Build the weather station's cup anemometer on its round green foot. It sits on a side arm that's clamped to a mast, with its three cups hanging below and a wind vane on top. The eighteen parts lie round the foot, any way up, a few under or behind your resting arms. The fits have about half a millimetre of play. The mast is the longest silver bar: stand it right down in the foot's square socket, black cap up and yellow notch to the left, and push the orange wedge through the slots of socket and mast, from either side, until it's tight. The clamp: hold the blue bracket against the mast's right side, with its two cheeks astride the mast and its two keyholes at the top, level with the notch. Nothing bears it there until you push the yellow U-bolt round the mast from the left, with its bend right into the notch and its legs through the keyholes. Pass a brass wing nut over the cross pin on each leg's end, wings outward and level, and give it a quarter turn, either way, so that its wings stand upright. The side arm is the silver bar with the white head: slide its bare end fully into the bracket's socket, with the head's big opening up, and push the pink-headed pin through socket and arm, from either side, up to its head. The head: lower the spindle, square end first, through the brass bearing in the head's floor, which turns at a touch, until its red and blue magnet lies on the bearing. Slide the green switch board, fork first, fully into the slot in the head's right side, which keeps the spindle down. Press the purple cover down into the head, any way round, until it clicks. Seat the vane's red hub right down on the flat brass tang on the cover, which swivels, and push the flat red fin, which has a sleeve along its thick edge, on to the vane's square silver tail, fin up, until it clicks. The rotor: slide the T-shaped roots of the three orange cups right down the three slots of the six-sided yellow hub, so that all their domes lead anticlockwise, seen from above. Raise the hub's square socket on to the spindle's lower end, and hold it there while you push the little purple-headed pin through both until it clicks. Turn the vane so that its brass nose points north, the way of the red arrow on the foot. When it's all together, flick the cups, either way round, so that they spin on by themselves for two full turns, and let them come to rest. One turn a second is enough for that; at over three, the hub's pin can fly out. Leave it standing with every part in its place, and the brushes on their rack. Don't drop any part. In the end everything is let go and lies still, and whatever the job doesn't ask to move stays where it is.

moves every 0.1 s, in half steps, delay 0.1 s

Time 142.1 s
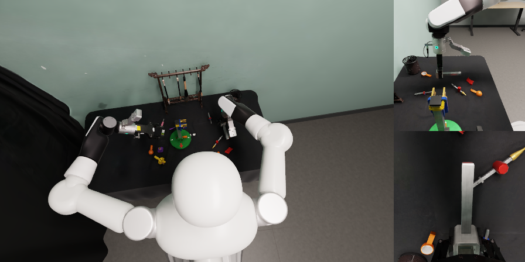C564 R535799408497600507402498482036e573704340 L451748371586549511513499401045e381699286

R467452478496566498490
R469458482498556500490
R465462486500554502490
R465460484498556502490
R465460486498556500490
